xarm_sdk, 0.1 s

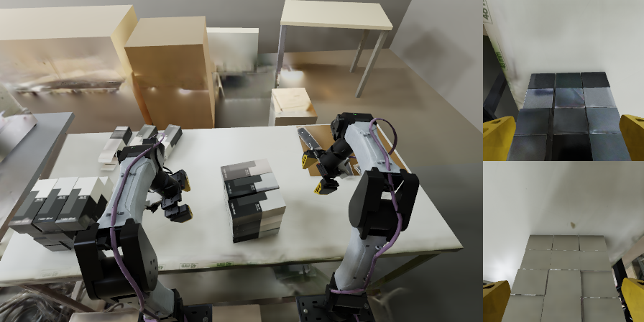R 353 -221 179, -1 42 -91, -99 -15 -5, 93. L 292 185 183, 6 -39 -92, 99 14 0, 90. Camera -95 42 810, 65 -4 -76, -7 -100 -1
right.set_servo_cartesian([353.2, -220.9, 179.1, -176.7, 24.3, -80.2])
right.set_gripper_position(839)
left.set_servo_cartesian([291.8, 185.1, 182.5, 180.0, 23.2, 98.2])
left.set_gripper_position(812)

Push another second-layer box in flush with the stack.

right.set_gripper_position(847)
left.set_servo_cartesian([280.2, 179.5, 176.2, 173.2, 20.4, 94.3])
left.set_gripper_position(608)
